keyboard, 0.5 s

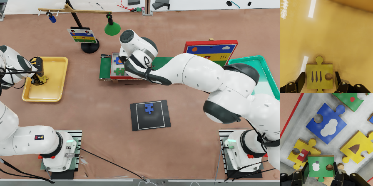R -11 942 513, 17 98 12, -56 0 83, 51. L -706 1026 458, 0 100 0, 23 0 -97, 62. Camera 1042, -3 95 32, 100 3 0

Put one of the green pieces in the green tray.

R> d14 r84 s12 e2 x40 L> d10 r91 x1
